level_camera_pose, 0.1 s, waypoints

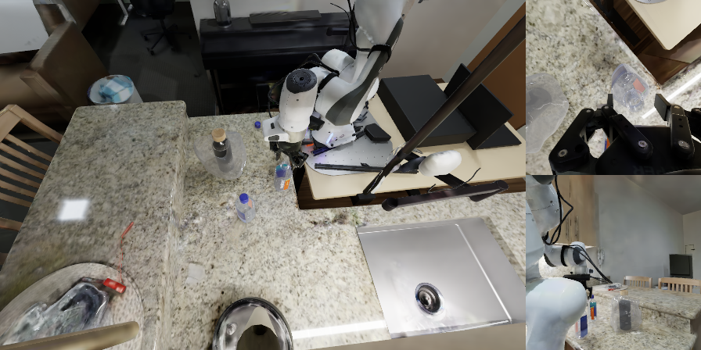R 91 647 426, 0 100 1, 79 1 -61, 64. Camera 823, 1 87 50, 100 -1 0
R523662357500600501579501439064

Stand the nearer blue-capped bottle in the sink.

R522662356500600500579500439064
